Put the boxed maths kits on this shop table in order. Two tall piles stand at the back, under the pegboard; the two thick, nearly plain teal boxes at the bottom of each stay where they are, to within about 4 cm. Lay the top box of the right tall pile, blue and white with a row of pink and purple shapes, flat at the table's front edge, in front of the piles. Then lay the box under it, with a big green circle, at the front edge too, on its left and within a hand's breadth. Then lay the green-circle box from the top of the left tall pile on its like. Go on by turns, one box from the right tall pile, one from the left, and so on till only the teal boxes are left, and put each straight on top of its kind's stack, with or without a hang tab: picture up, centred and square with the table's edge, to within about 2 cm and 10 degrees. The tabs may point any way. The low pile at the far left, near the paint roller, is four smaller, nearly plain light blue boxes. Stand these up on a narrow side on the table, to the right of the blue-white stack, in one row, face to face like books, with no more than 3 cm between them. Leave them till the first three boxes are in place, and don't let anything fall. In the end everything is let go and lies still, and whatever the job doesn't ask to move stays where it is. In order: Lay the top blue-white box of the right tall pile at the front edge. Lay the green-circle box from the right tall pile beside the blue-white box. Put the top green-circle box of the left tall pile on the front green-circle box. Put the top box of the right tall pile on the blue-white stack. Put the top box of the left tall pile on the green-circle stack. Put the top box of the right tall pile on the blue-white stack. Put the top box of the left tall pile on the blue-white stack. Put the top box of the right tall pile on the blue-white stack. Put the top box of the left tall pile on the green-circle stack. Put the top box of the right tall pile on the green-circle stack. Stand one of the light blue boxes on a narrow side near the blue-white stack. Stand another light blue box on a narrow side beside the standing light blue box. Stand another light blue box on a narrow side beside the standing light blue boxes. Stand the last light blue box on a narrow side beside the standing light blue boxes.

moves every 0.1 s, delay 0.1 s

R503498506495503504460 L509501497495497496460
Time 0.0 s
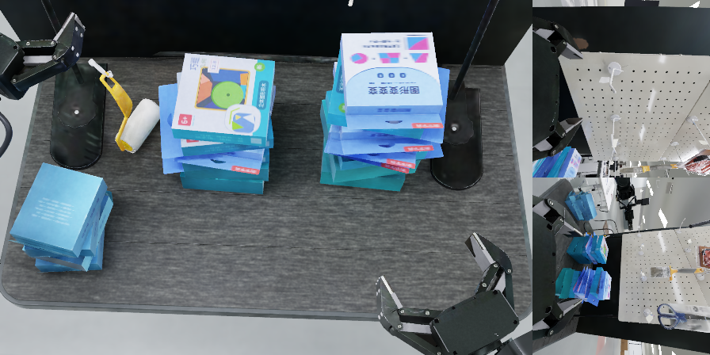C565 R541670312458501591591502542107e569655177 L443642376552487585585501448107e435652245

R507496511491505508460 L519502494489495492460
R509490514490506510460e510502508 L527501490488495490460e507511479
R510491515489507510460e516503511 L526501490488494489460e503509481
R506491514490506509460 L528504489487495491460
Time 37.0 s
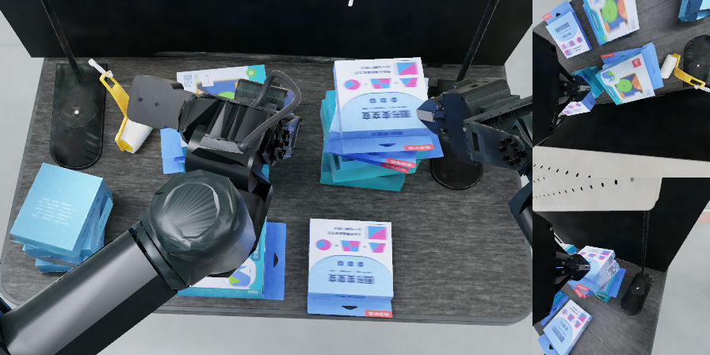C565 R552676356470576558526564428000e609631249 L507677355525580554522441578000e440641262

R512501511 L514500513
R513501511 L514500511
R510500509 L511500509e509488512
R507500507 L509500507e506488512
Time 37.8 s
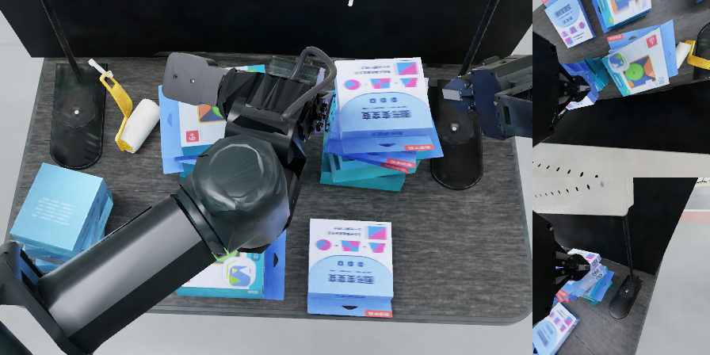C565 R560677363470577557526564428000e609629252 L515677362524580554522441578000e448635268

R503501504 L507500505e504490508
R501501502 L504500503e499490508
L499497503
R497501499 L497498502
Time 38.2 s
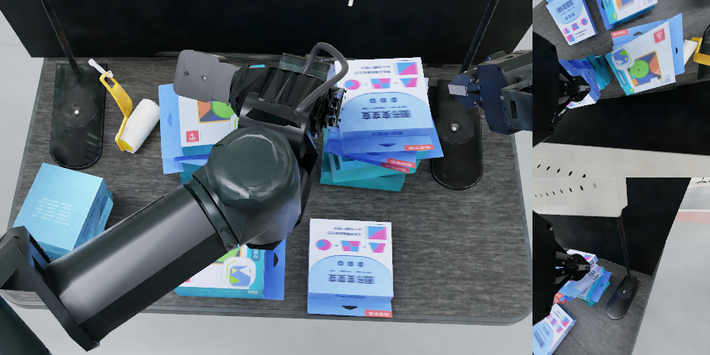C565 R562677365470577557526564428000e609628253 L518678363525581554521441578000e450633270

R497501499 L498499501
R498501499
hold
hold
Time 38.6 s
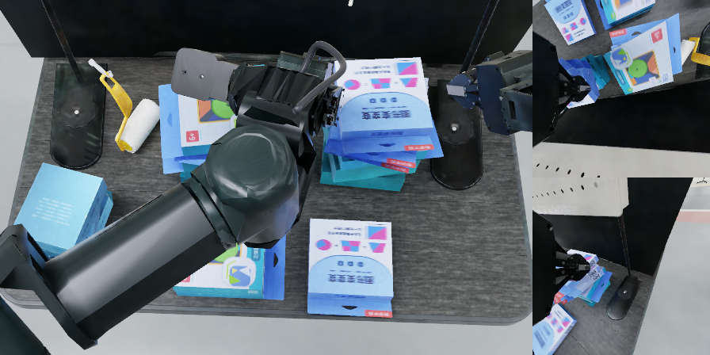C565 R562677365470576557526564428000e608628253 L517677363524580554521441578000e450633271

hold
R496506506 L501505507
R493511512 L503511513
R495515508 L505515508
R500516502 L507516502
R501517500 L506517499
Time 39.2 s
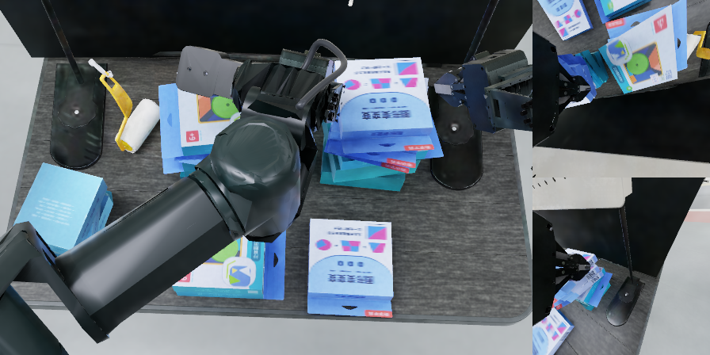C565 R559681368469576557526564428000e605629255 L518682367524580555521440577000e453632271

R499517499 L505517498e504497502
R497511499 L506511498e504494504
R494505499 L506502501
R493501499 L509500501
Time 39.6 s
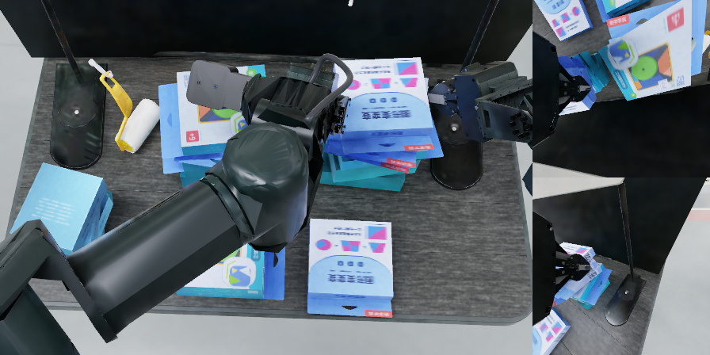C565 R558686367469576557526564428000e603631256 L520687366524580554521441578000e455631272

R493501499 L510500500
R495498499 L507497499
R496495499 L505493499
R497485499 L505484499e495491507
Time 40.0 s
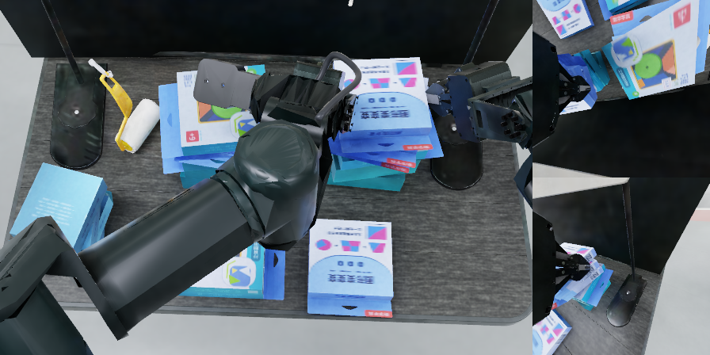C565 R556686367470577557526564428000e603631256 L522687367523581554521441578000e457630272

R497477500 L505476499e493488509
R497481502 L505481501
R497492501 L505493500
R497498499 L504500498
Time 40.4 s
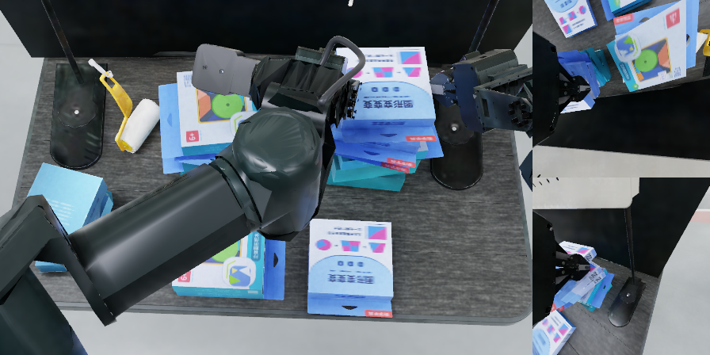C565 R556680367471577557526564428000e604630256 L522680367523580555521441578000e455627274

R497498499 L504500498
R497499500 L505499498
R497499500 L505499498
R497499500 L504499498
R497499499 L504499498
R497499499 L503499499
R496499499 L503500499
R496500500 L503500499
R496500500 L503500499
R496500499 L503500499
R497499499 L503499499
R496499500 L503499499
R496499500 L503500499
R497500499 L503500499
R497500499 L503499499
R494498485 L501498484
R493497470 L499498470
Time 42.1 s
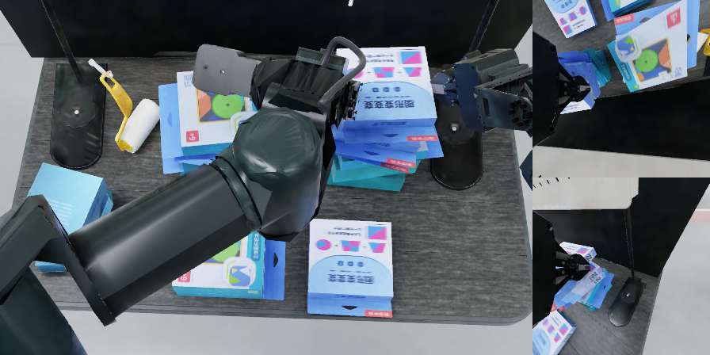C565 R557680366471577557526564428000e605630255 L522680366523580555521441578000e454628274

R492499467 L499500468
R491499467 L498500468499502500500
R491497465500500500500 L497498465
R491497463 L497498464500502500500
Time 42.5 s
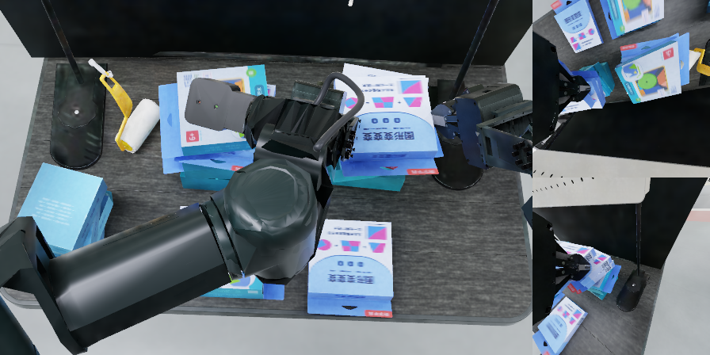C565 R555679354471577557525564427000e611632246 L521679353524581554522442578000e446632271

R493499476 L499500477
R492501476500500501500e504508482 L499503477
R491502468e505509477 L498503470500502500500
R491505461 L497506463500503500500
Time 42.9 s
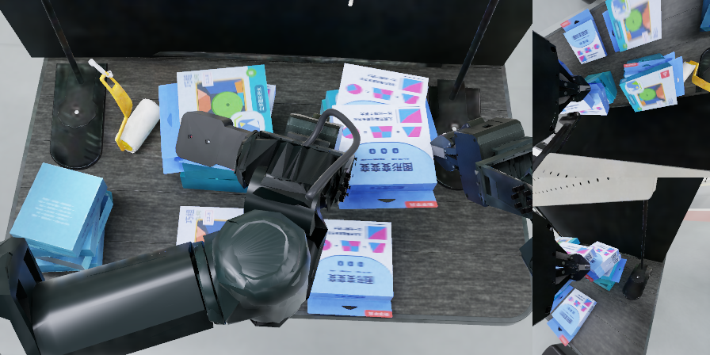C565 R553679343472577558524564427000e615633239 L519679342524581554523441578000e441635268

R493502476500499500500 L499503476
R492508479501500500500 L499510479
R491515473501501500500 L497515475500502500500
R489522465 L496522469
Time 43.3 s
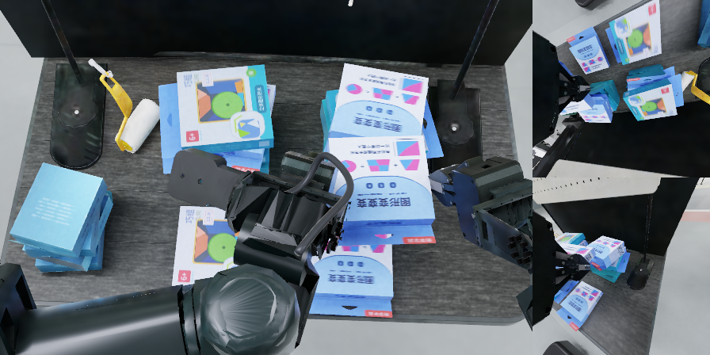C565 R552681332473576559523565427000e617635232 L518682332525580554524441577000e436638264

R491514477 L498513481
R492520485499500501500 L498518488500502499500
R492527487 L498526490
R490537482 L496536486499502500500
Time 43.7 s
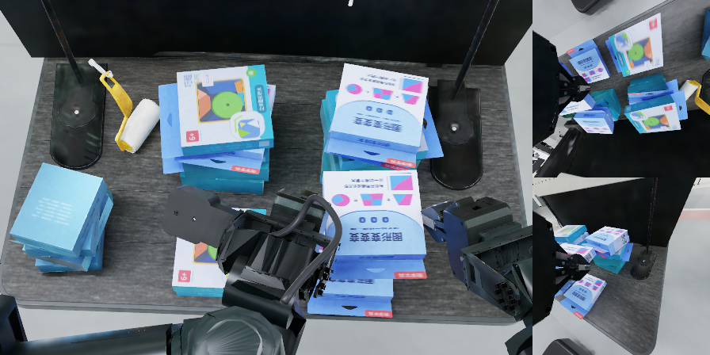C565 R550689325474576560521565427000e617637227 L516689325527580554526440576000e433641260

R493524488e492511491 L499522491
R493525494499500500500e489512494 L499523496
R494531499 L500529501
R493537497 L499536499499501500500
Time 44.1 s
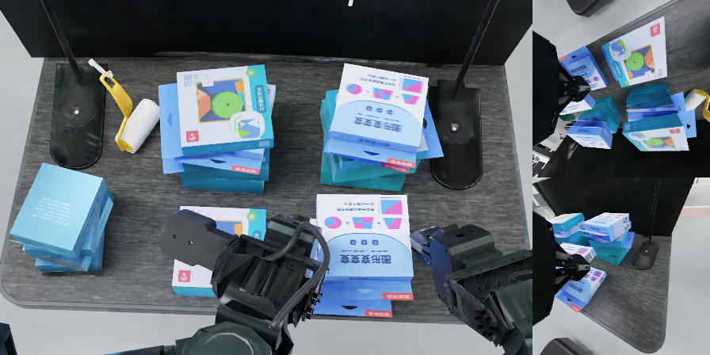C565 R549700322475576560520565427000e614641224 L515701323527580553527441576000e432645255

R494536499 L499534502
R494535502 L499533504
R495526501 L501525503
R496518499 L502516500
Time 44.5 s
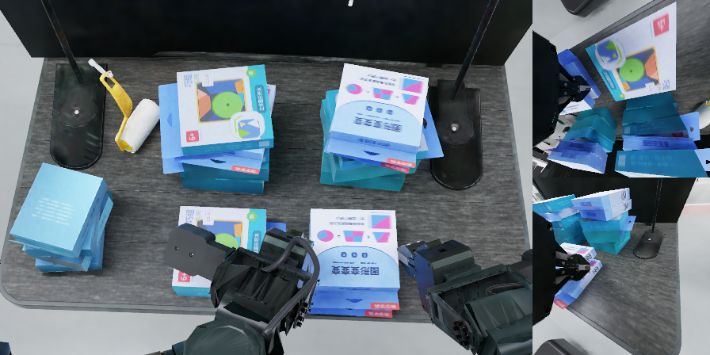C565 R548714323475576560520564426000e609645224 L513714324528581552527441576000e434648252

R497511499e493506498 L502510500
R497509498e494505497 L502508499
R501505498 L499504499
R505502499 L496501500
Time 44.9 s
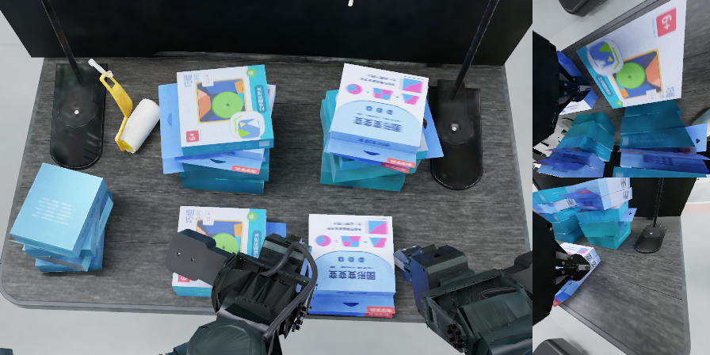C565 R547718323474576559521564426000e607647224 L513719324527581552527441576000e435649251

R508500499 L492499500
R511498499 L489498501
R511484500 L487484502
R511470501 L487471503
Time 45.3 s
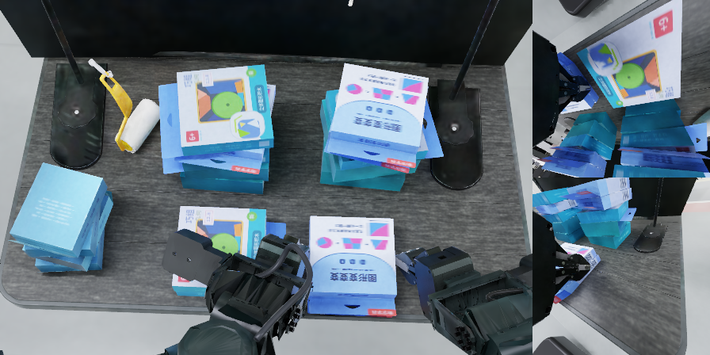C565 R549717322473576558521564426000e609646223 L512717323529581551528441576000e433648251

R508479503 L491478505e491498499
R506494502 L493493505e497502496
R506502500 L493504501
R506502501 L494503502
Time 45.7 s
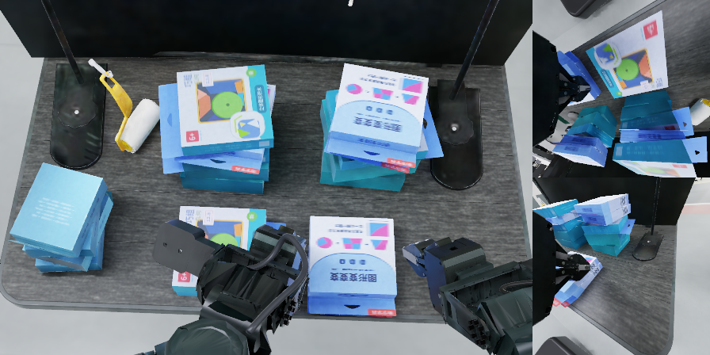C565 R550710322472576559521565427000e612644222 L511710324529580552528441576000e430647250

R506502501 L493502503
R506502501 L493501503
R505501501 L494501503
R503501501 L496502502
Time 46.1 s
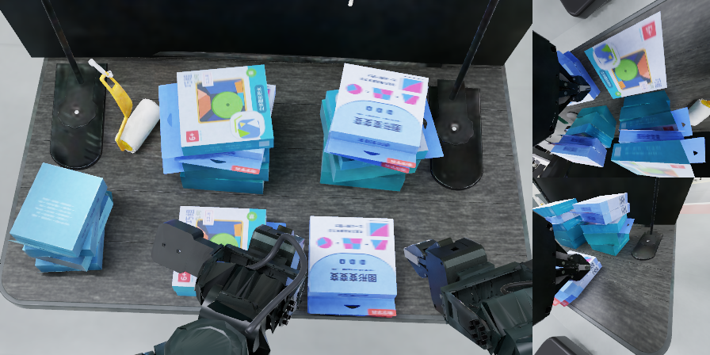C565 R550710322473576559521564426000e612644222 L511710324529580552528441576000e430647250

R502500501 L498501501
hold
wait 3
R494484506 L493485505
R487469511 L486470510
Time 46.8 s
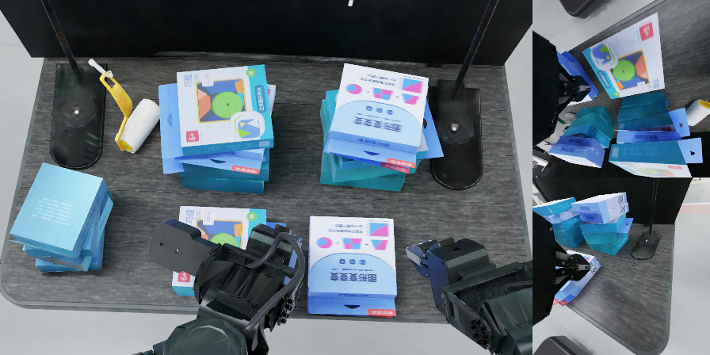C565 R551710322474577559521564426000e611644223 L509710324528581551528442576000e429647251

R477460519501498501500 L479460519502500499500
R474461523 L476459521
R472464527501497501500 L471464523503499500500
R469468528501496501500 L470467525504499499500
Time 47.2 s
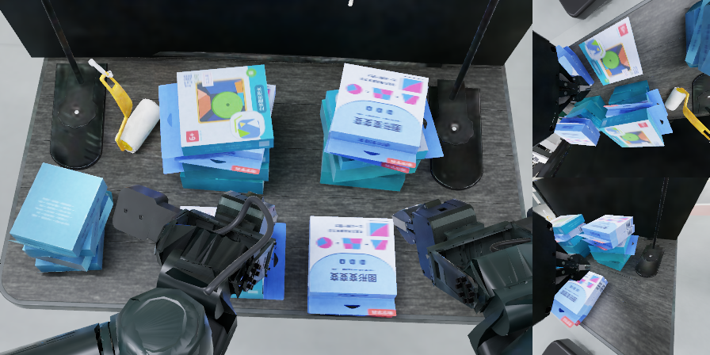C565 R543695330473577558522563426000e608644230 L500696331528580552527441576000e420641253

R473476528501496500500 L472475523
R475482526501496500500 L474480523
R479487522500497500500e480502519 L478484519502499500500e490495498
R478489522500497500500e478502519 L476487520e491496496
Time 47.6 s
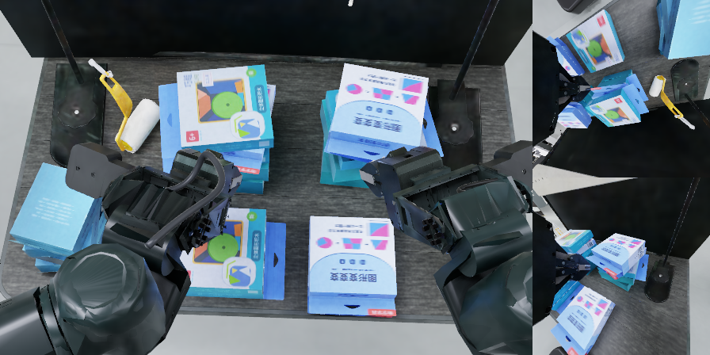C565 R533686341470577557526564428000e601644242 L489686340529579555526439574000e413636254

R477490524500497500500 L475491520501499499500
R480491524 L474492521
R478494523500498500500 L475492522
R476496523500497500500 L476493523502499500500
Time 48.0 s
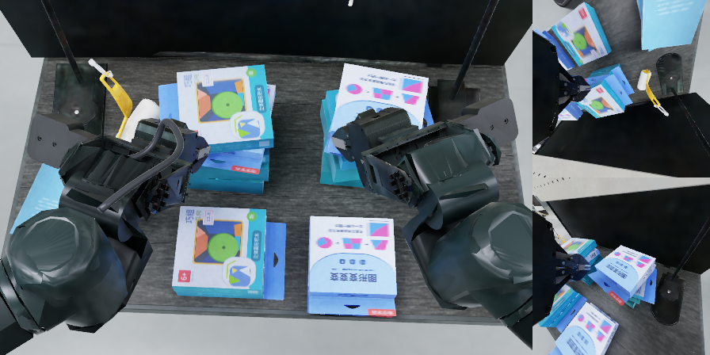C565 R524682351468576556528564429000e592643250 L480683347529578556525438574000e409633253

R478496521 L476494522
R487498513 L486497513
R489501510 L489499511
R488503510 L490501511
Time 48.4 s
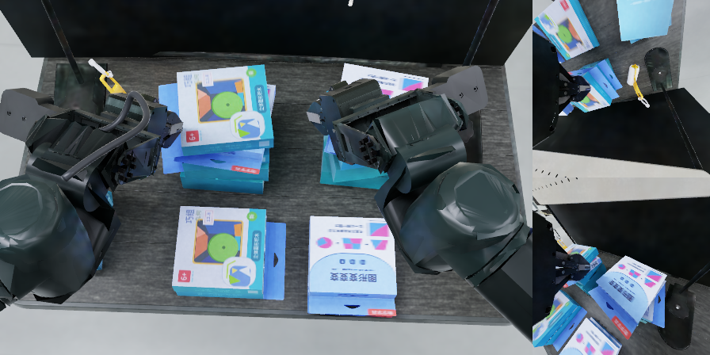C565 R517680358467576556530564429000e584641257 L472681354528577557525437573000e407631254

R487503509 L488501512
R490503508 L491500510
R491502506 L493499508
R492501505 L495499507
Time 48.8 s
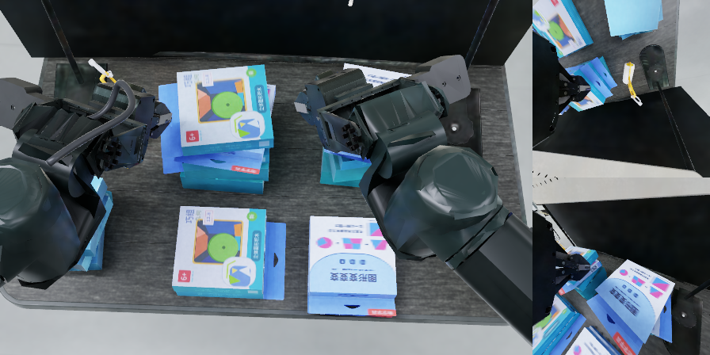C565 R514681362467576556530564429000e580639260 L468682358528577557525437573000e407630255

R492501504 L495500506
R493502504500498500500 L496500506
R493502504e498493507 L496500506
R495501503 L497499505
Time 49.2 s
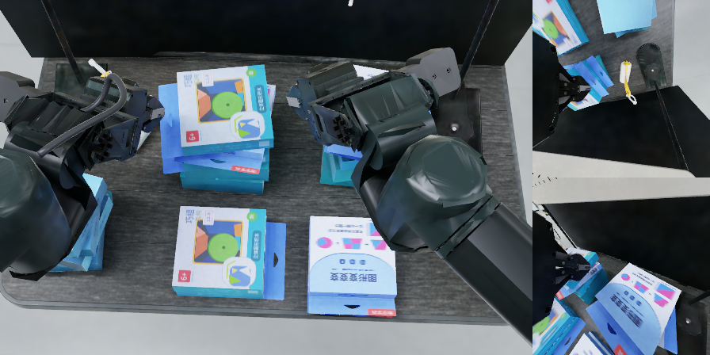C565 R511682364467576555530564430000e577638262 L466682360528577557525437573000e407629256

R497500502 L500499502
R498501500 L501499501
R497501499 L502499501
R498501499 L502499501
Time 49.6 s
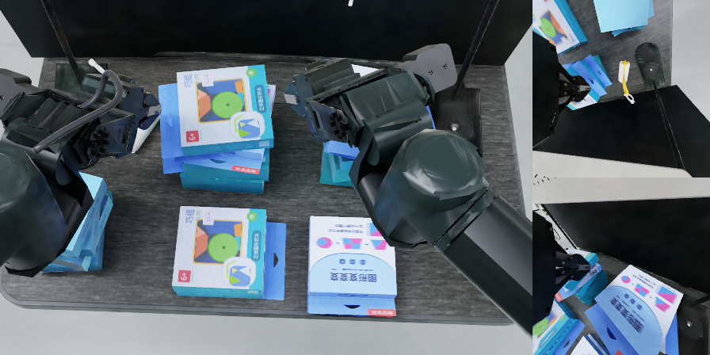C565 R511682365467576555531564430000e577637263 L465682361528577557525437573000e407629256

R498501499 L502499500
R498501499 L502499500
R498501499
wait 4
R497506506 L502505506
R493511511 L503511513
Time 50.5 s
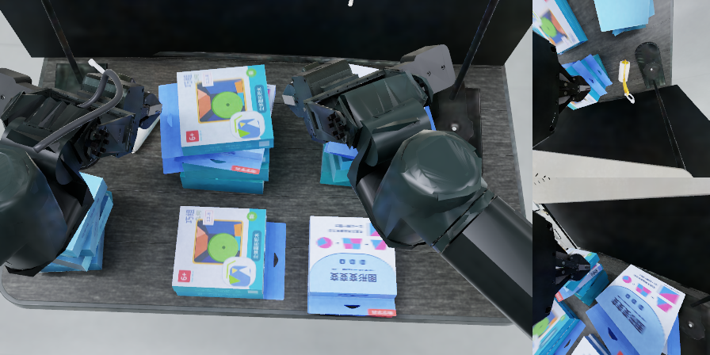C565 R510682365466576555531564430000e576637264 L465682362528577558525436573000e408629256

R496515507 L504516509
R499516502 L505518503
R500517500 L504518499
R497516499 L502518498
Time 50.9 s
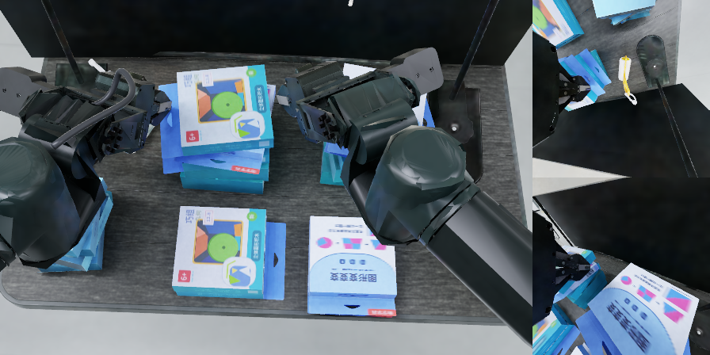C565 R508688368466576556531565430000e572636265 L468688365528576558524436573000e412630259

R495511498 L503513499
R493505498e499496504 L507507499
R493501498e499495505 L507503500
R494499500 L507502500
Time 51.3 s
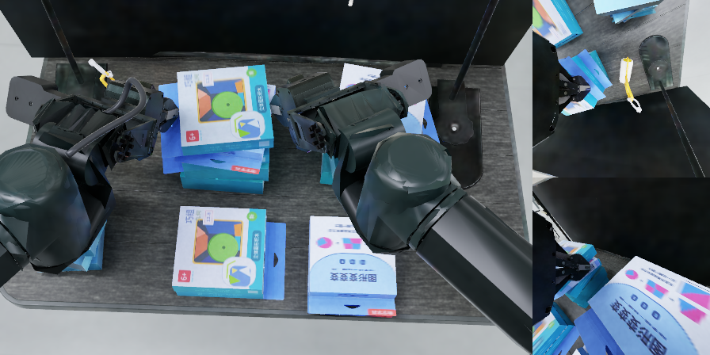C565 R506692367466576555530564429000e571636265 L469691365528577558524436573000e414632259

R494496499 L506499499
R495493499 L505496498
R495483499 L505486498
R495475500 L504478499
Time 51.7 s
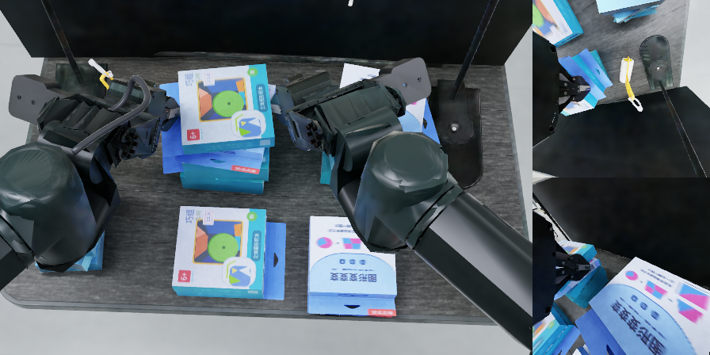C565 R506691367468577555531563429000e571635266 L470690365527577557524437574000e414632260

R494480501 L504483500
R494491500e503495503 L504493500e500503498
R495497499e502496503 L504500498e501504497
R496497499 L505501498
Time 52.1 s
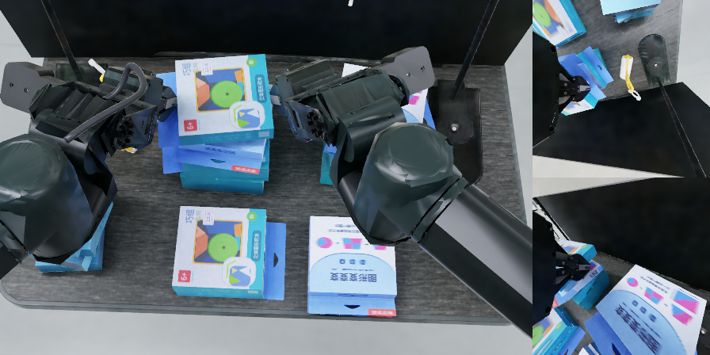C565 R506686367467577555530564429000e572634267 L470685365527577558524436573000e413631260

R495497499 L505501498
R495497499 L505501498
R496497499 L504501498
R496497499 L504500499
R497498499 L504500499
R497498499 L504500499
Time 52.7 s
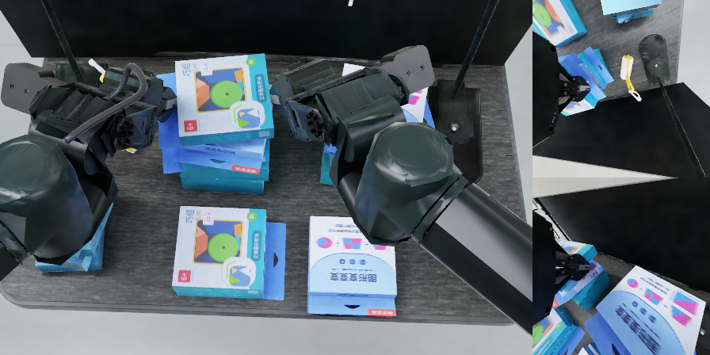C565 R506685367467577555531564429000e573634267 L470685365527577558524436573000e413631259

R497499499 L504500499
R497499499 L504500499
R497499500 L504500499
R497499500 L504500499
R497499499 L504500499
R497499499 L504500499
R497499499 L504500499
R497499499 L504500499
R496497484 L503499484
R495496469 L502497470501501499500
R493499471 L500499472
R493499470500500501500 L499499473500502500500
R494497465500501501500 L500496469
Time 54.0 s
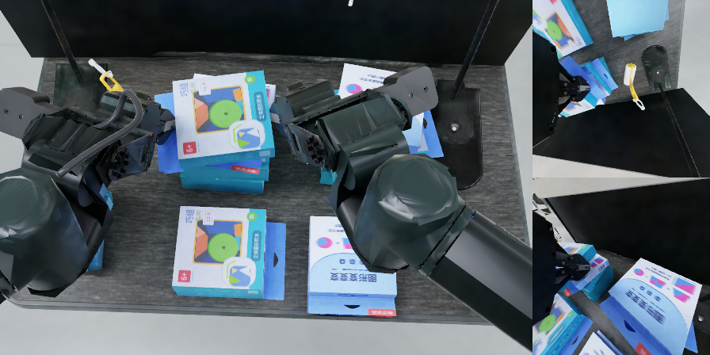C565 R506684359468576556530564430000e578637263 L470685356528576558524436573000e408632253

R492499463499500501500 L499496469500502500500
R493500464499501500500 L500497469500503499500
R494499462 L500497467500504500500
R493501463499501500500 L500498469500503500500
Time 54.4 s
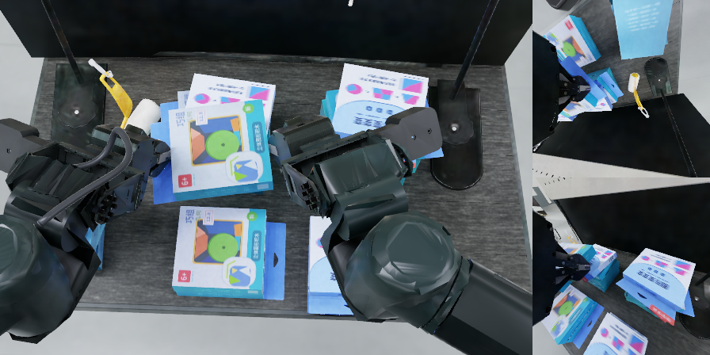C565 R505682346470576557527565429000e582642257 L469683343530576557527436572000e401631246

R494503463 L500500469500503500500e488500479
R494504460499501501500 L500501468500504500500e487500477
R494506462499501500500 L501503469499504499500
R494516468499501500500 L500512473500503499500
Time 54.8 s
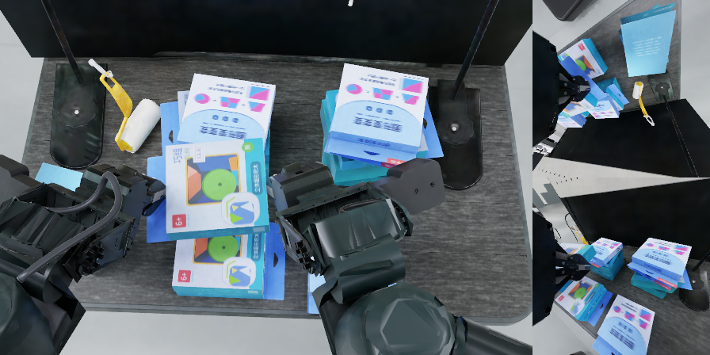C565 R504682332472576558524564428000e584646250 L468684331532577556530436571000e395630238

R495525470499501500500 L501521476500503500500
R496526474499501500500e496514479 L502523478499504500500
R496529487e493512482 L502526491500503500500
R495534497499501500500 L501533501
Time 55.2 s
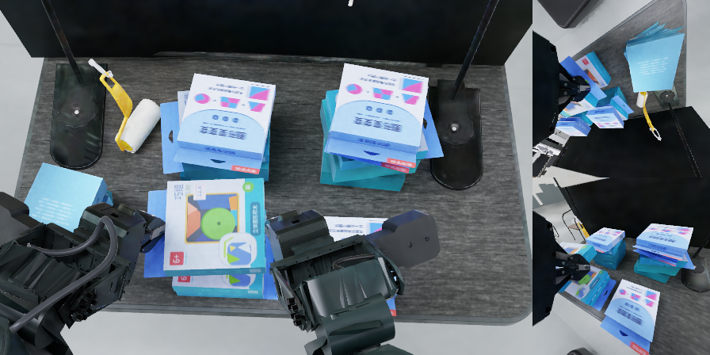C565 R503691323473576559522565427000e584650244 L468691324534576555532436570000e393630233

R498530500 L503529502499502500500
R498526503 L503525504
R498526507 L504524509
R498523504 L504521505
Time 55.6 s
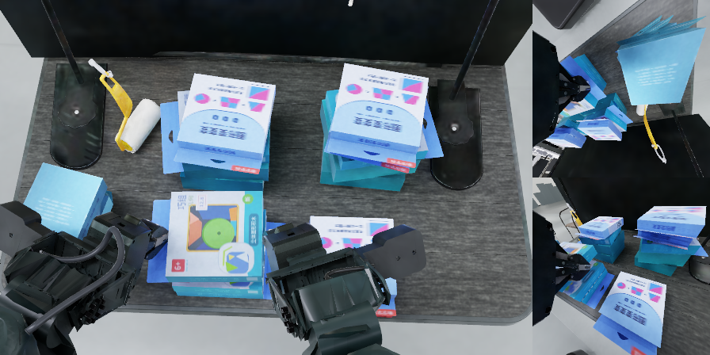C565 R503702324474576559521564427000e581653241 L467703326534577554533436569000e396634234

R498517499 L504515500
R498512498 L503510499
R498510498 L503508499
R501506498 L500504499
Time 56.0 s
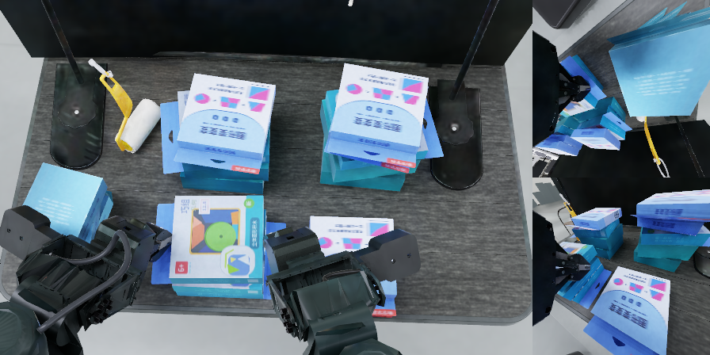C565 R503708325475576559521564426000e579653240 L468709327534577554533436570000e398636235

R504503497 L497501499
R507500498 L493499499
R509498499 L489498500
R510484500 L488483501
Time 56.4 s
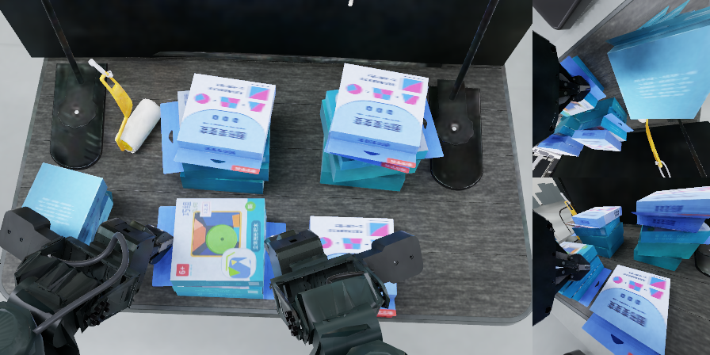C565 R504708324473576559522564427000e581653240 L468709326536576553533436569000e398635235

R511472500 L487469502
R508480503 L488478504e492493494
R506496503 L491493504e498500495
R507503501 L493502501
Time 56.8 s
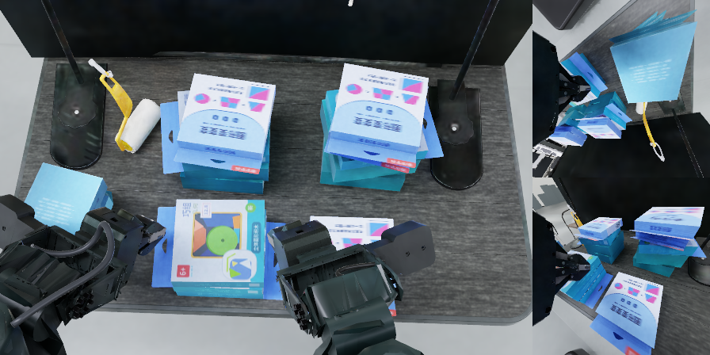C565 R505700324472576559522565427000e584652240 L466701326537576554533435569000e395632233

R507503501 L493501502
R507504501 L492501502
R507504501 L492501502
R505503501 L493501502
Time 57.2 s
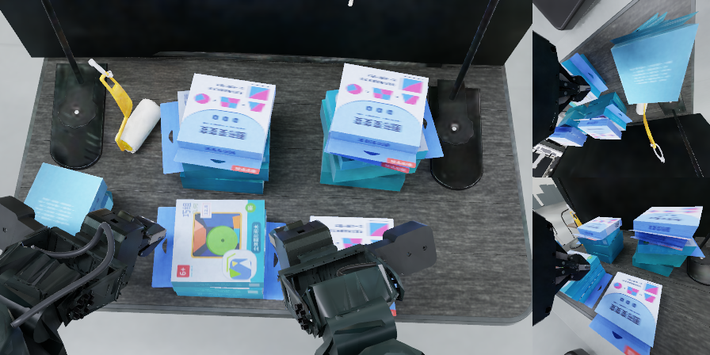C565 R506700324473576559522564427000e584652240 L466701326536576553533436569000e395633233

R503501501 L496501501
L498500501
hold
hold
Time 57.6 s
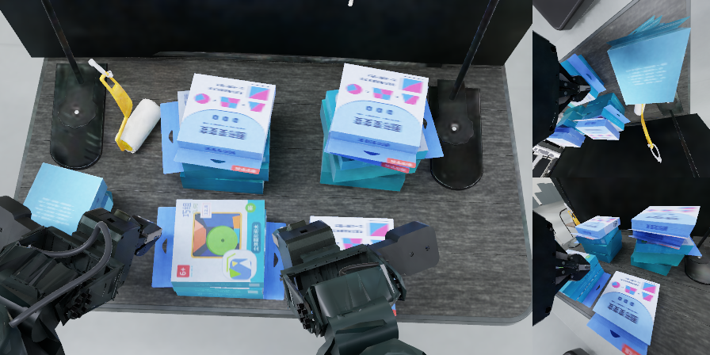C565 R507701324474577559522564426000e585652241 L465701326535577554533436569000e395633233

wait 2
R511488506 L510488507
R521476513500501500500 L521476514
R526474519 L531473520502500498500
R524479518501501501500 L531479521503499498500
R524484516 L528485518
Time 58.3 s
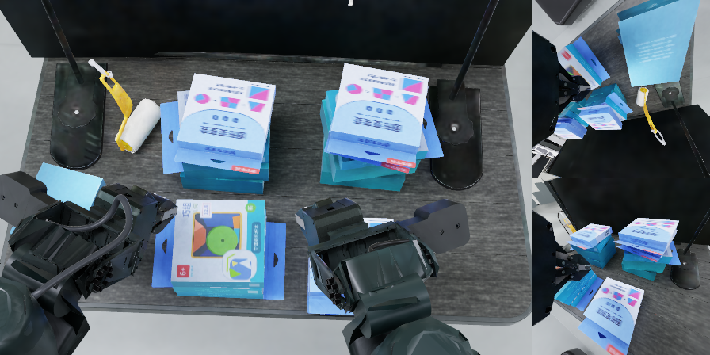C565 R515694329475577559521564426000e590649242 L472694332534576555532436569000e399635238

R523486516500501501500 L529487519501499499500
R525488517500502501500 L529488522
R525488517e510496498 L530489520501499499500
R524489517501501500500e509496498 L528490521502498499500e528510516
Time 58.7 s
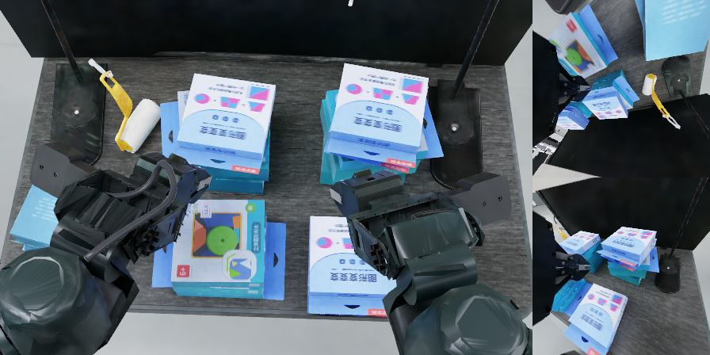C565 R526689336476577559519564425000e596645243 L482689340534575556531435569000e409639246

R528492517500502500500 L530491521502498499500
R526493515500502500500 L529492519501498498500
R526491517501502500500 L529492520501498499500
R526492518500502501500 L530493522502498499500
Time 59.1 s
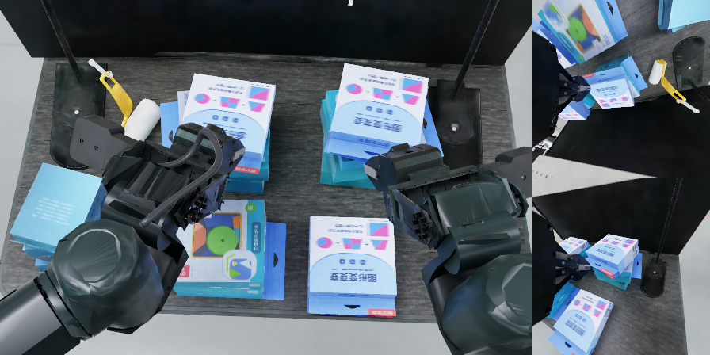C565 R536686342477577560518564425000e601643243 L493686349532574559527433569000e420642252

R527492518 L530492520
R527493518501502500500 L528493520501498499500
R527494518 L528494521
R525495517 L529495518501499500500
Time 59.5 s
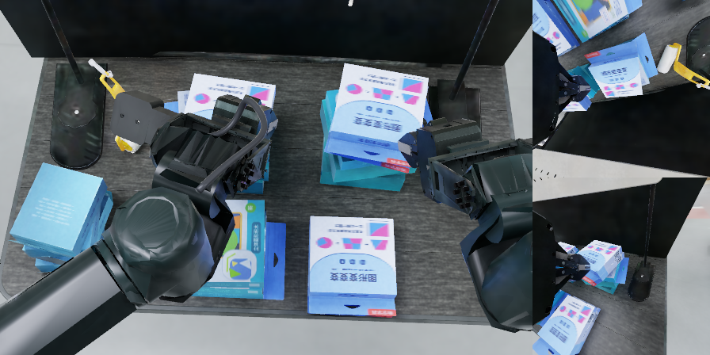C565 R547684349478577560516564425000e604639244 L503684357531573561524432569000e432641259

R516496511 L518496512
R512498509e499500500 L516497509
R511499509e499501501 L514499510
R513500509 L517498508
